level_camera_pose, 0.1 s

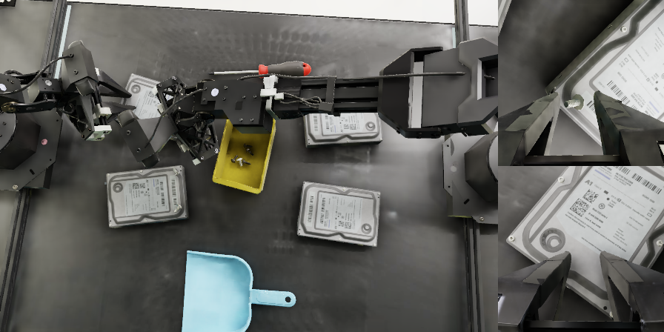R -252 730 283, 67 71 22, 31 0 -95, 21. L -149 727 222, -40 91 5, -49 -27 83, 23. Camera 774, -1 98 20, 100 1 0
R437683321567571522531500405021 L463682305460591505451473583023

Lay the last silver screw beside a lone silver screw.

R436683321565573522531500405020 L466672304461592507461477589024
